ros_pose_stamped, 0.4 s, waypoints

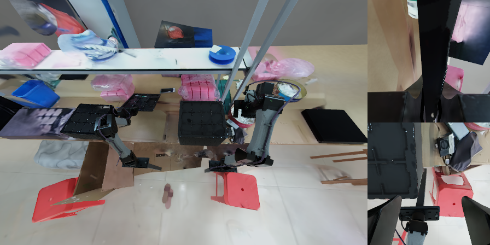R 271 -408 1169, 46 -1 -89, -2 -100 1, 86. L 502 443 915, 92 5 -38, 38 -3 92, 9. Camera -83 -80 1740, 46 5 -88, 5 -100 -4
right_pose: {position: {x: 0.2714, y: -0.4078, z: 1.1685}, orientation: {x: 0.972, y: -0.007, z: 0.236, w: 0.006}}
right_gripper: {position: 0.0864}
left_pose: {position: {x: 0.5023, y: 0.4426, z: 0.9145}, orientation: {x: 0.585, y: 0.591, z: 0.414, w: 0.371}}
left_gripper: {position: 0.0091}

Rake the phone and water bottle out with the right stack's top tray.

right_pose: {position: {x: 0.2714, y: -0.4078, z: 1.1684}, orientation: {x: 0.972, y: -0.007, z: 0.235, w: 0.006}}
right_gripper: {position: 0.0869}
left_pose: {position: {x: 0.4194, y: 0.4356, z: 0.9801}, orientation: {x: 0.596, y: 0.603, z: 0.378, w: 0.371}}
left_gripper: {position: 0.0000}
